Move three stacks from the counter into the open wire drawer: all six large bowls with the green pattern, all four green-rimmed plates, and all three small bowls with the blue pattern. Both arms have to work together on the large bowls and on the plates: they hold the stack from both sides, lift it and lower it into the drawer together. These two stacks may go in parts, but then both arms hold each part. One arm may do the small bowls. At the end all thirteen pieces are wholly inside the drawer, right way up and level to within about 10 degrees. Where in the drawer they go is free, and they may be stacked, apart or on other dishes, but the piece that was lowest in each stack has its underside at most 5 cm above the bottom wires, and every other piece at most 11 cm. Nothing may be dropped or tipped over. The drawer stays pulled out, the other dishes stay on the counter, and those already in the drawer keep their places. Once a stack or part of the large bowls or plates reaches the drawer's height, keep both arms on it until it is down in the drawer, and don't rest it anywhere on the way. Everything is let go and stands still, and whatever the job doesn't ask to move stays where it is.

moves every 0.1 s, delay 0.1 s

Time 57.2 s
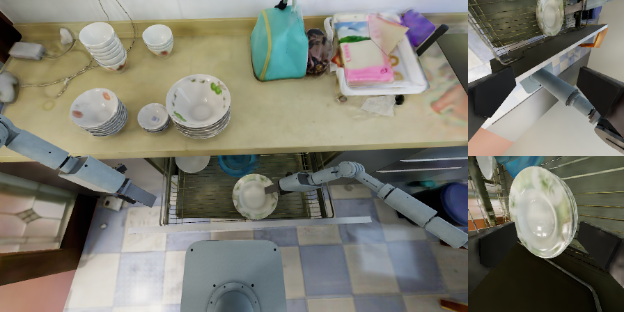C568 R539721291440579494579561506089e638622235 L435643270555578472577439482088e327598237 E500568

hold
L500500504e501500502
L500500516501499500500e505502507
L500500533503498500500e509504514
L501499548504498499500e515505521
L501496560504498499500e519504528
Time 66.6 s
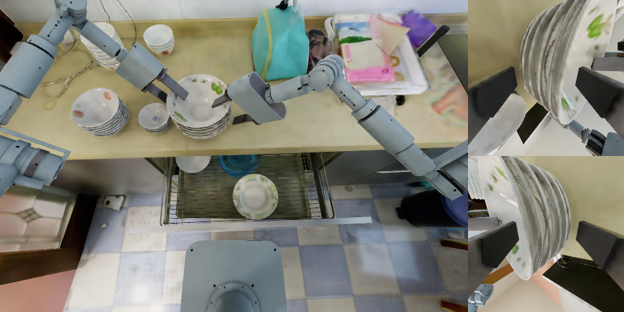C568 R489644340434572523568569476085e610607272 L452644352565572477568431476084e380591286 E500568

R497511498500500500488 L501512500500500500488
R498507499499500500495 L501507500500500500495
R497505500 L503505499
R495506502 L506507498
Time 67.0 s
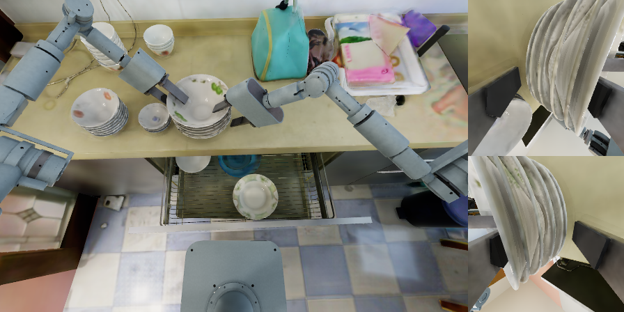C568 R488648339435572522568569476074e609609271 L452647352565572477568431475073e382592286 E500568

R496504501 L504505498
R496504501 L504504498
R495505502 L505505499
R496504501 L504505499
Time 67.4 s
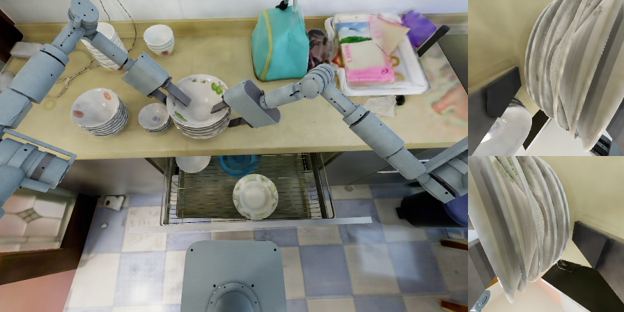C568 R486650340434572522568569476074e608609271 L454650352565572477568431476073e382593285 E500568

R498501500500500500494 L502502499500500500494
R500500500501500500494 L500500500500500500494
R500500500500500500487 L500500500500500500487
R500500500500500500487 L500500500500500500487
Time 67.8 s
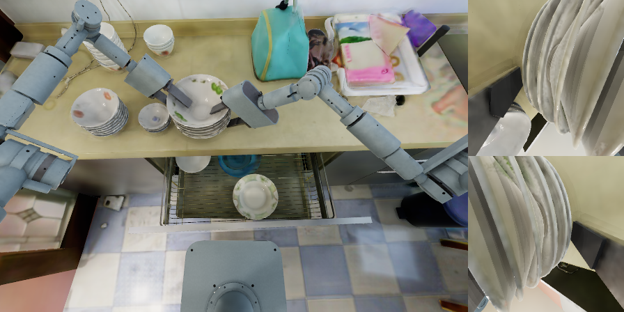C568 R486651340435572523568569476062e607609271 L455650351565572477568431476062e383593285 E500568

R500500501500500500487 L500500500500500500487
R500500500500500500487 L501500500500500500487
R501500500500500500487 L500500500500500500487
R501500500500500500494 L500499500500500500494
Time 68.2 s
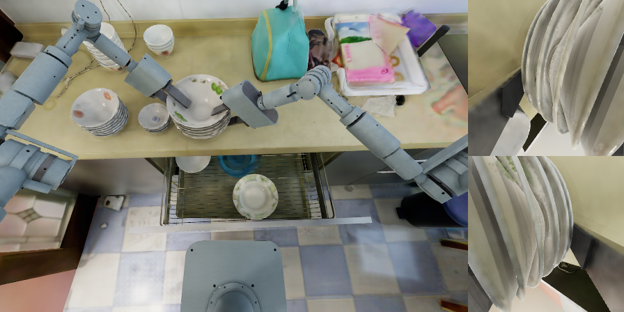C568 R485650340434572523568569476055e606609271 L455650351565572477568431476054e383593285 E500568

R500500500500500500494 L500500500500500500494
R500494500500500500494 L501494500500500500494
R500488500500500500504 L500488500500500500504
R500486500 L500486500
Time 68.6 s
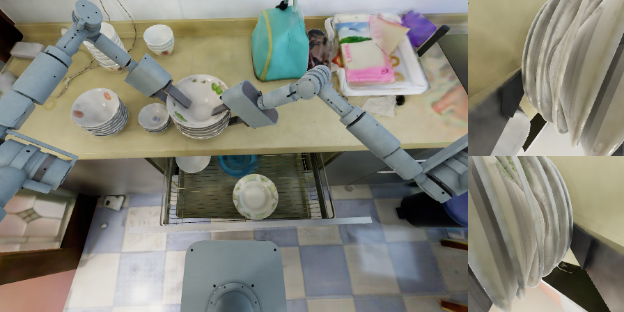C568 R486650340435573522568569475055e606609272 L455650351565572476568431476054e383593285 E500568

R500484501 L500483501
R500482502 L500482502
R500488501 L500488502
R500494501 L501494501
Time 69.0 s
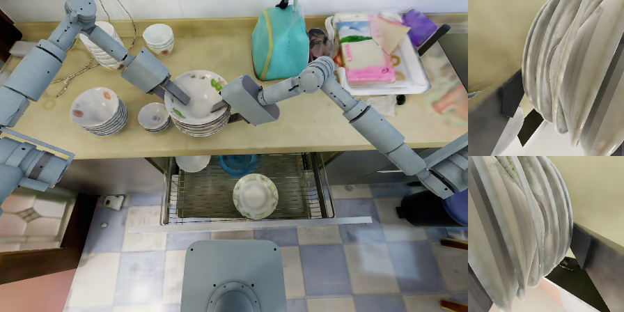C568 R486645339435573522568568475055e607607273 L455645350565573476568431476054e382592285 E500568

R500497501 L501497501
R500497501 L500497501
R501497501 L500496501
R500497501 L500496501
R500497501 L500497501
R500497501 L500497501
R500497501 L500496501
R500497501 L500496501
R500497501 L501497501
R500496501 L501497501
R501497501 L500496501
R501497501 L500496501
R500497500 L500497501
R500497501 L501497501
R504497497501499500500 L504497496500499500500
R508497494501498500500 L507497491500497500500
R509497493500497500500 L509498489
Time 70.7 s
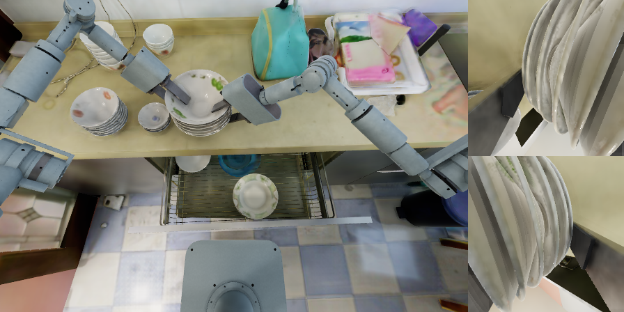C568 R487645338435573521569569476055e608607273 L456644349565573477569431476054e381593284 E500568

R509498493 L509498489500497500500
R509497493501498500500 L509498489
R509497492500497500500 L508498489500498500500
R509498492500497500500 L509498489500497500500
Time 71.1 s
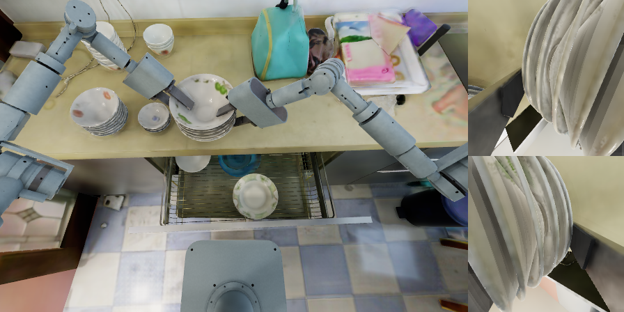C568 R491645334434573518570568479055e613607271 L460644344565573479570432480054e377599280 E500568

R509498493501498500500 L509498489500497500500
R509497493501498500500 L508498489500497500500
R509497493500497500500 L508498489
R509497493 L509498489500497500500
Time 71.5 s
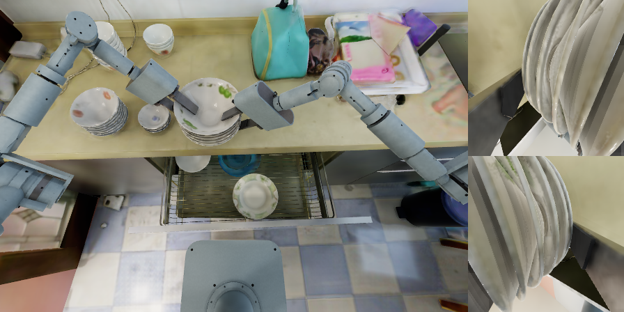C568 R495645331434573515571568481055e617607270 L463644339566573482571432483054e375603276 E500568

R509498493501498500500 L509498489501497499500
R509497492500497500500 L508498489500497499500
R509497493500497500500 L508498489
R508497493 L509497489500498500500
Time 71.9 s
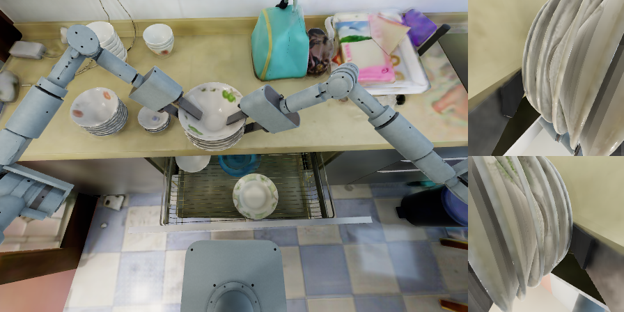C568 R499645328433573513572568484055e621607268 L467645335567573484571431485053e374607272 E500568

R508497493501498501500 L509497490501497500500
R509497493500497501500 L509498489500497500500
R509498493500497500500 L509498488500497500500
R508497493 L509498489
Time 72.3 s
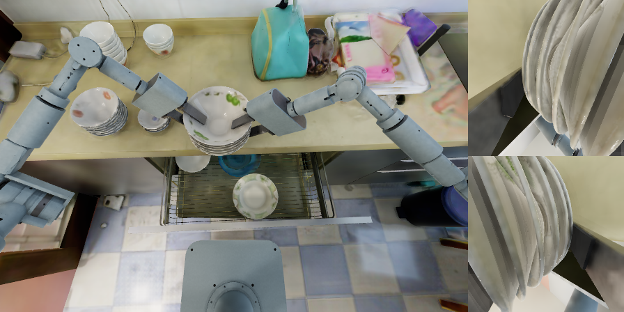C568 R503645324432573510572568488055e625607266 L470644330567573488572432488053e373610269 E500568

R509497493500498500500 L509498489500498500500
R509498492500497500500 L509498489500497500500
R509497493 L509498489501497500500
R509497493500498500500 L509498489500497500500
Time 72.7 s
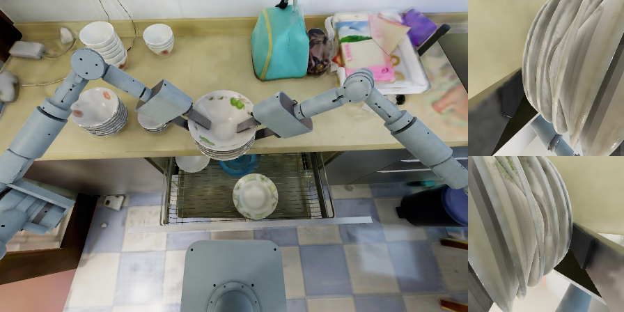C568 R506645321432573508573568490055e629606265 L474644325567573490573432490053e373613266 E500568

R509497493500497500500 L508498489
R509498493 L508498489500498499500
R509498493501498501500 L509498489501497499500
R508497493500497501500 L509498489500497500500
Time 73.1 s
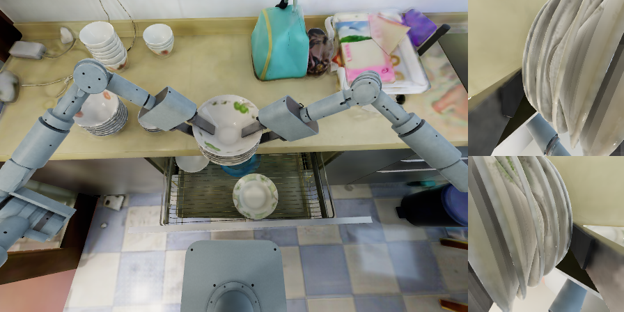C568 R510645317432573505573568493055e632606263 L477645320568573493573432493053e373616262 E500568

R508497493500497500500 L509497489500497500500
R509497493 L509497489
R509497492500498500500 L509498489500498500500
R509497492500497500500 L509498489500497500500
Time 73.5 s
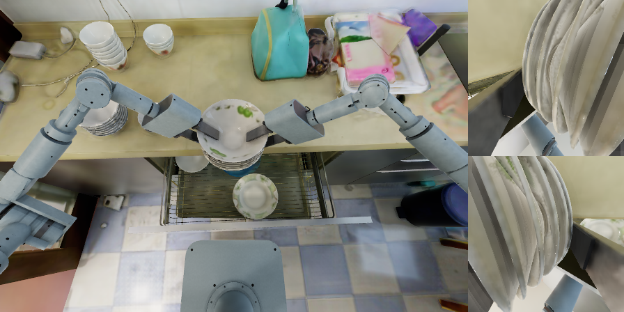C568 R513645314432573502573568495055e636606261 L481644316568573495573432496053e373619259 E500568

R509497493501497500500 L508498489500497500500
R508498493501498501500 L509499489500497500500
R509498493500498501500 L509499490
R509498492500497500500 L509499489500497500500
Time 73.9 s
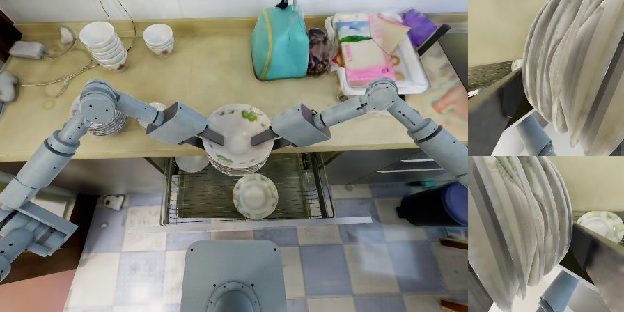C568 R517645310431573500573569498055e640605259 L485645311568573497573432499053e374621256 E500568

R509498493 L509498489501497500500
R509498493500498500500 L509499489500498499500
R509498493500498500500 L509499489500498499500
R508498493501498500500 L508499489500497500500
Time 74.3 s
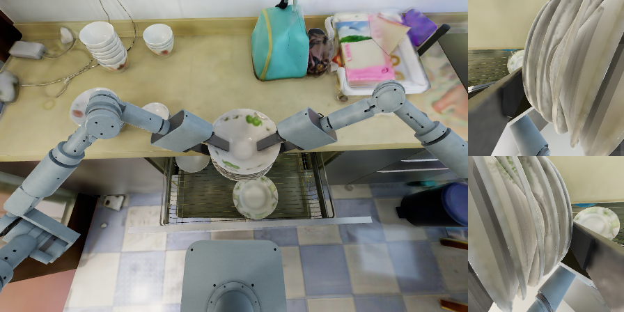C568 R521645307432573497573568501055e643604257 L488645307568573500573432501053e375623253 E500568

R508500492500498500500 L508500489
R509501492500498500500 L509502490500498500500
R509501492 L509502490
R509502492500498501500 L509503490500498500500
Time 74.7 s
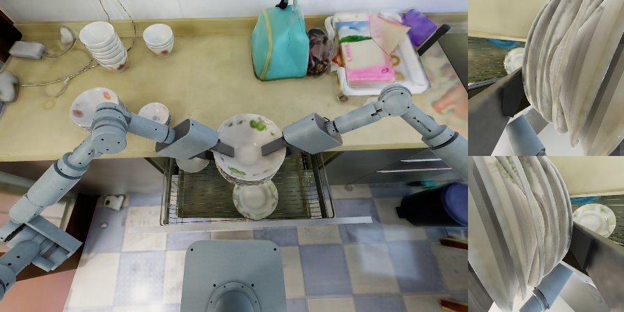C568 R525646303432573496573568502055e646604254 L492646302568573502573432503053e377626251 E500568

R509502492 L509502490
R509501493501499500500 L508502490501498500500
R508503493 L508503491
R508504493500499500500 L508504490
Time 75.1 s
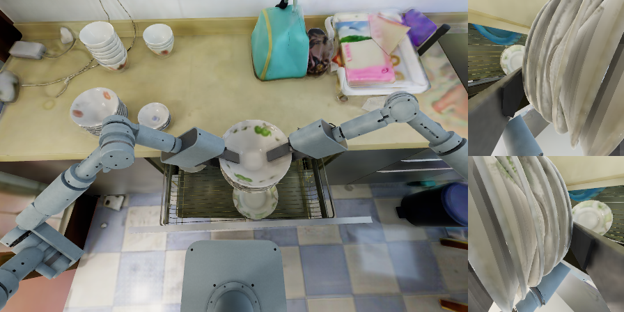C568 R528648300432573495573569505055e650603250 L495648298568573504573432504053e379628247 E500568

R508505492 L508505491
R508505492 L509505491
R508505492 L508505491500499500500
R508506493 L507507492
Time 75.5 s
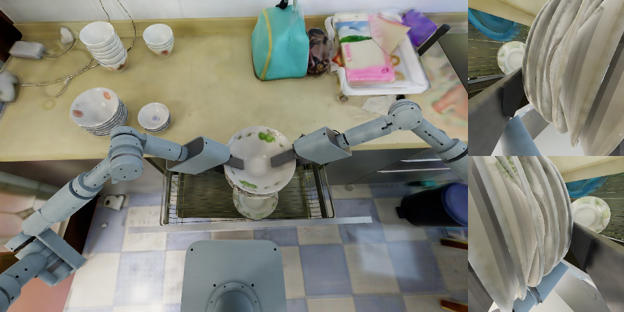C568 R531651296431573494572569505055e653603247 L499651294568573505573432505053e380630245 E500568

R508507493 L507508492
R507508493 L507508493
R507508493 L507508493
R506509495 L506509494
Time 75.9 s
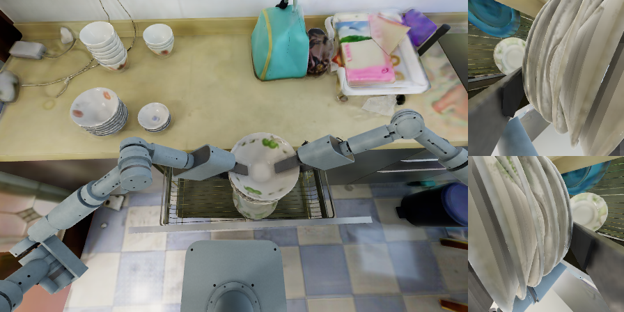C568 R534655293431573494572569505055e655603243 L502655291568573505573432505053e382632241 E500568

R505510496 L505511495
R504511496 L504511496
R504510496 L504511496
R502511497 L503512497
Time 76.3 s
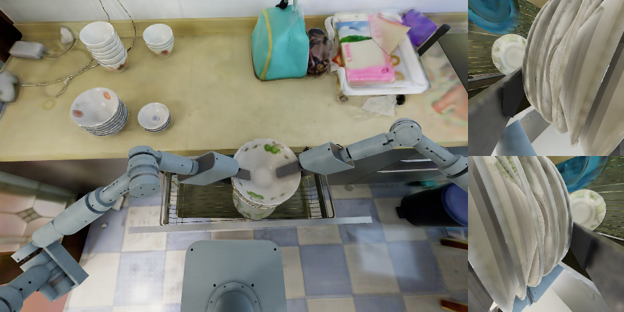C568 R536660291432573494572569505055e657604240 L504660289568573505573432505053e382633238 E500568

R501512499 L501512498
R501512500 L501512499
R502512500 L501512499
R501511499 L501512499
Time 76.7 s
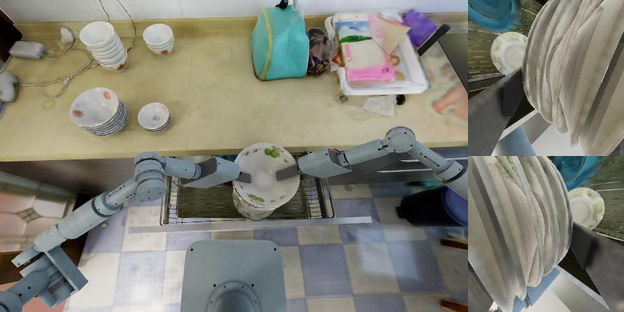C568 R537666290431573494572569505055e656606238 L504666288568573505573432505053e382634236 E500568

R500511499 L501512500
R500512500 L500513500
R500512501 L500513500
R500512501 L500513500
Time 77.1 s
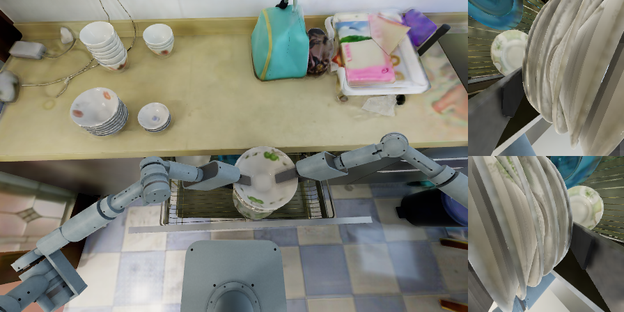C568 R537672290432573493572569505055e655607236 L504672287568573505573432506053e382635233 E500568

R500512501 L500512501
R500512500 L500512500
R499512500 L500513500
R500511501 L500512500
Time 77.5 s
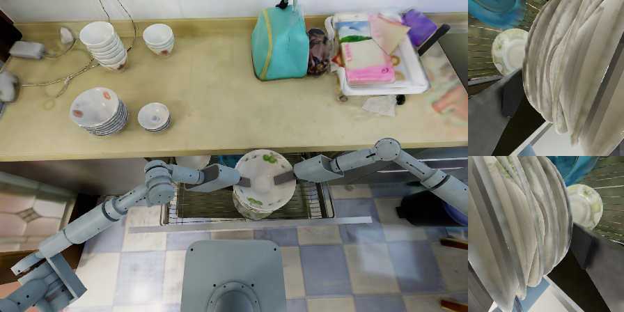C568 R537678290432573494572569505055e654610235 L504678287568573505573432505053e382635232 E500568

R500511501 L500512501
R500512501 L500512501
R499512501 L500512500
R499512500 L500513500
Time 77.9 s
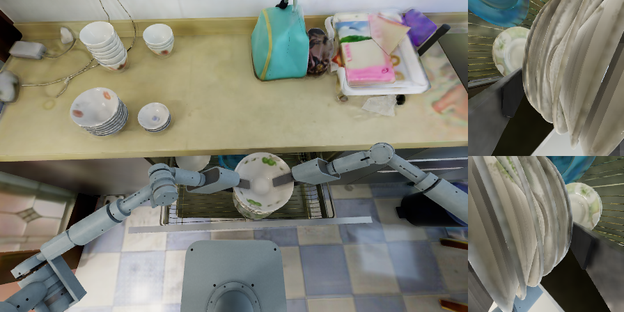C568 R537683289431573493572569505055e652612234 L504683287568573505573432506053e382636230 E500568

R500512500 L500513501
R500512501 L500512501
R500512501 L500512500
R499511501 L500512500
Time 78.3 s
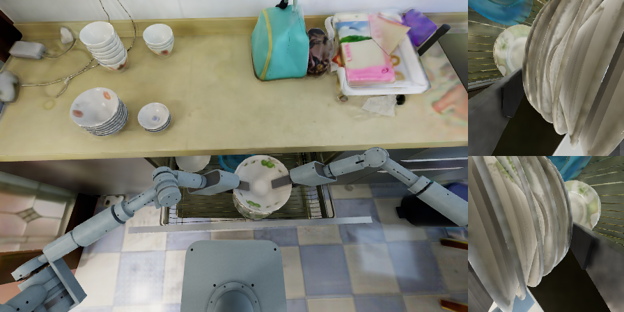C568 R537690289431573494572569505055e650614233 L504689287568573505573432505053e382636229 E500568

R500511501 L500512501
R500511501 L500512501
R500512500 L500512500
R499512501 L500512501
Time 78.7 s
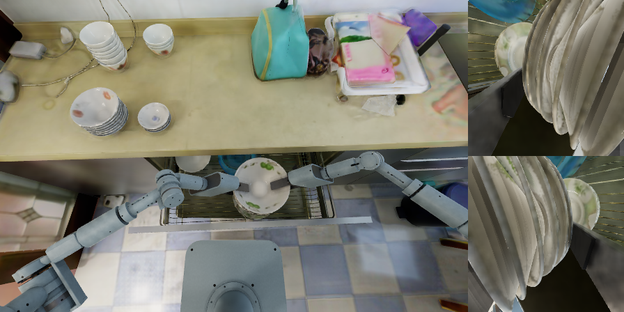C568 R537695289431572493572569505055e648616232 L504695287568573505573432505053e383637228 E500568

R500512501 L500513501
R500512501 L500513501
R500512501 L501513500
R499511501 L500512501
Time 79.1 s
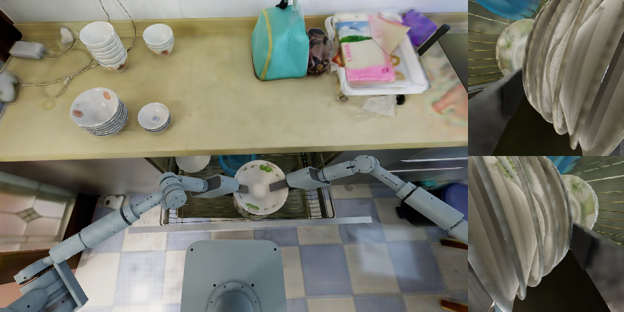C568 R537702289431573493572569505055e646618231 L504701287568573504573432506053e384637227 E500568

R499511501 L500511501
R500511501 L500512501
R500511501 L501512501
R499512501 L501512501
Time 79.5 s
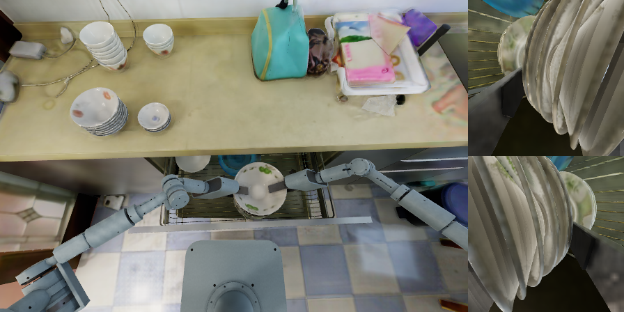C568 R537707289431573493572569505055e643620230 L505707287568573504573432505053e385637227 E500568

R499512501 L500513501
R499512501 L500513501
R500512502 L500512501
R500511501 L500512501
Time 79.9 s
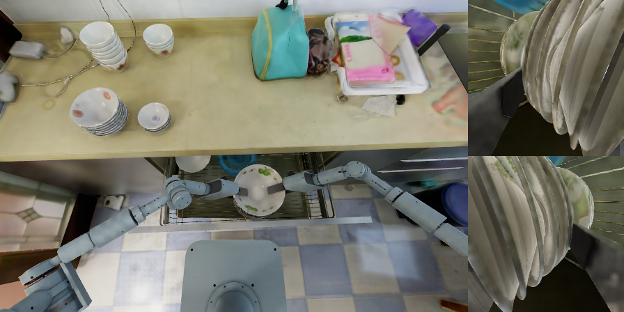C568 R537713289431572494572569505055e640623230 L504713287568573505573432505053e386637227 E500568

R499511501 L500512501
R499511501 L501512501
R499509502 L501510501
R500506502 L500507501
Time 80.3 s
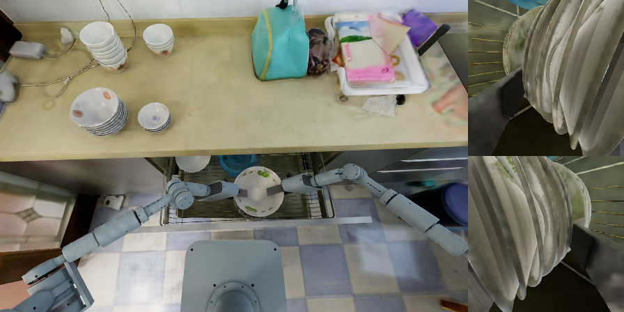C568 R537718288432573494572569505055e638624229 L505718286568573504573432505053e387638227 E500568

R500504502 L500505501
R499504501 L500504501
R499504502 L500505501
R500502502 L500502501
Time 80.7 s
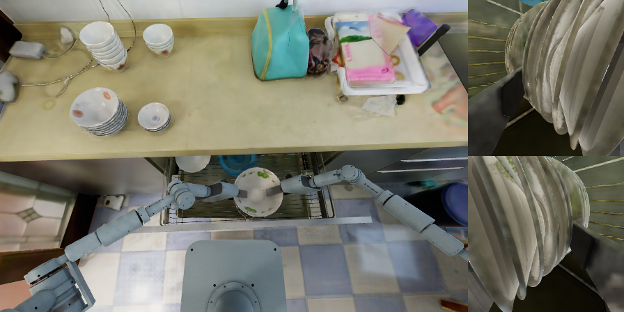C568 R537721288432573493572569505055e636625229 L504721286568573504573432505053e388638227 E500568

R500499502 L501499502
R499498502500499500516 L501499502500500500517
R499497502500499500516 L500499501500500500517
R500498502500500500506 L500498501500500500506
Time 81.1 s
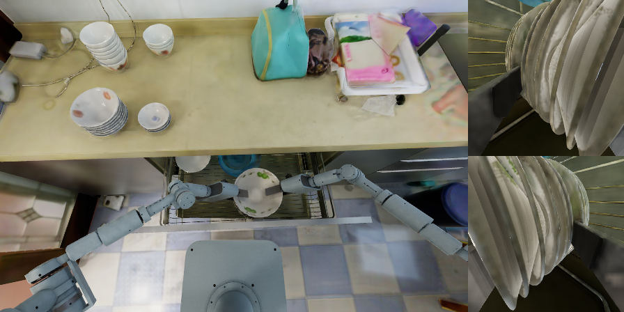C568 R537721289431572493572569506071e636625230 L504721287568573505573432505070e389638227 E500568

hold
hold
hold
R503497501500500500509 L497497500500500499510
R507494501500500500509 L493495500500500500510
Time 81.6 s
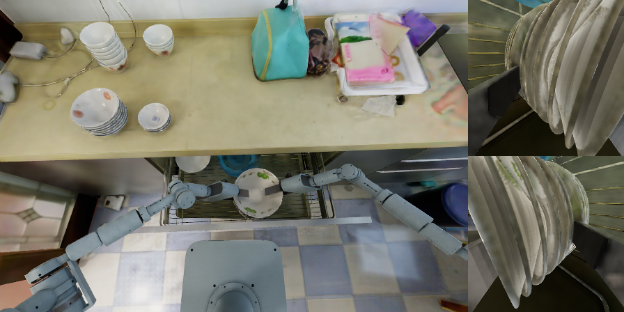C568 R537721289431572493572569506077e636625230 L504720287569573505572431505077e388638227 E500568

R508494501500500500511 L491495500500500500511
R508495501501500500508 L492494500500500500508
R505491501 L495491500
R502487501 L499487500
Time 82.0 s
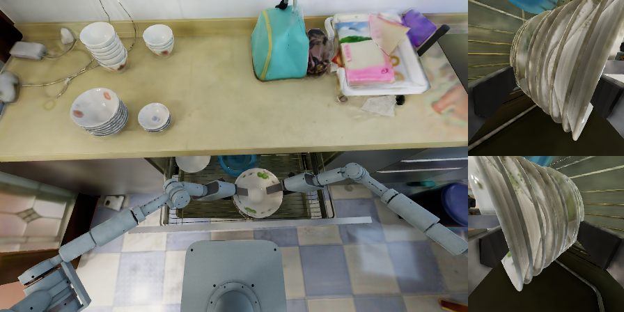C568 R540717290431572494572569506089e639624230 L502717287569573505572431505088e385637227 E500568

R501485501 L500485500
R501485500 L500485500
R501486500 L500486500
R500486500 L499486500
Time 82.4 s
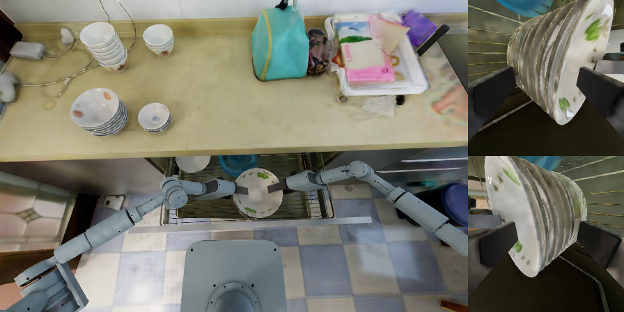C568 R540711290431572494572569506089e642622230 L502711287569573505572431505088e384637226 E500568

R500486501 L499486501
R501487501 L500487501
R501493501 L500492501
R501498500 L500497500
